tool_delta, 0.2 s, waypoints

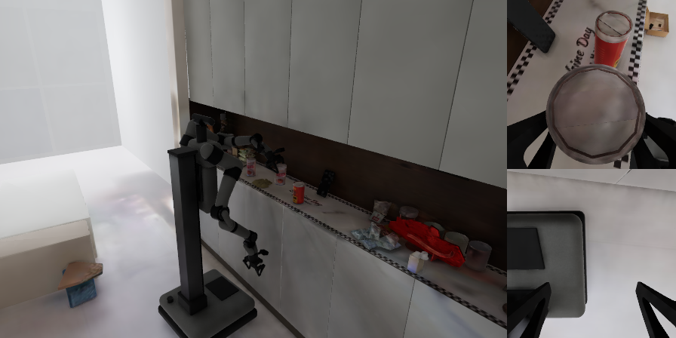R 5 1278 1688, 6 100 5, 67 0 -75, 89. L 164 700 1891, 55 67 -50, -66 -2 -75, 64. Base. Camera 849, 0 34 94, 100 0 0

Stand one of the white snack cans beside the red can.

R500500499499501500500 L510516569502501499459 B500500500
